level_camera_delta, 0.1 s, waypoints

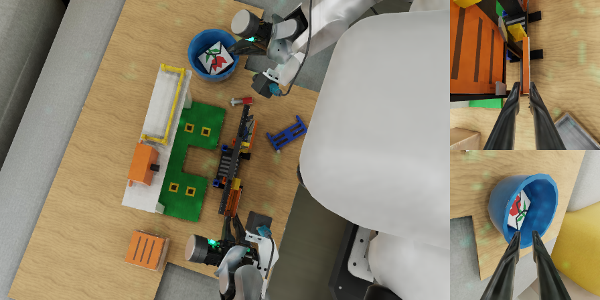R 20 863 340, -68 73 11, -72 -68 10, 12. L 14 882 47, -8 66 75, 91 36 -22, 11. Camera 955, 0 98 18, 100 0 0

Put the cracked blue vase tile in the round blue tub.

R510495488490495497499 L500499499500500500501
